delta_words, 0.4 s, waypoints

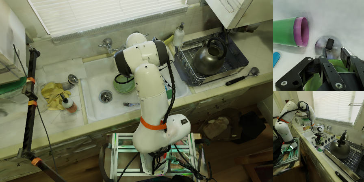R 108 1165 571, 39 76 -53, -81 0 -59, 34. Camera 1075, 0 89 45, 100 0 0

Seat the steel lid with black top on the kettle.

R right 23 down 44 near 32 tipaway 0 open 1
